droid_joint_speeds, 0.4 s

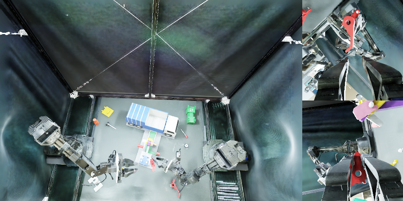R joints 33 14 40 74 -73 62, -50 -30 173, 55 83 -10, -14 -3 -99, 11. L joints -37 -10 44 -81 -48 -82, -115 56 245, 19 -94 -28, 79 -2 61, 23. Camera -218 11 1257, 44 -2 -90, 3 -100 3

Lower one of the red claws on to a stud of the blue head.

[-0.04, 0.07, -0.10, -0.05, -0.03, 0.10, 1.00, -0.02, 0.13, -0.13, -0.09, -0.17, 0.06, 0.64]
